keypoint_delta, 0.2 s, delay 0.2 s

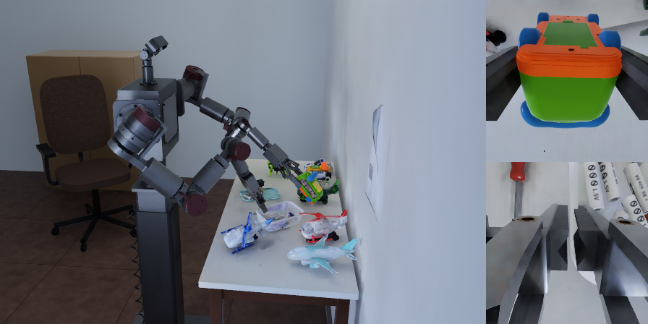R 83 824 1703, 39 88 28, 44 8 -89, 4. L 251 739 1781, 70 62 -34, 44 0 90, 60. Camera 879, 0 34 94, 100 0 0

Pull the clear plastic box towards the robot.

R468502494501502494497501502 L550546478495500490504500510
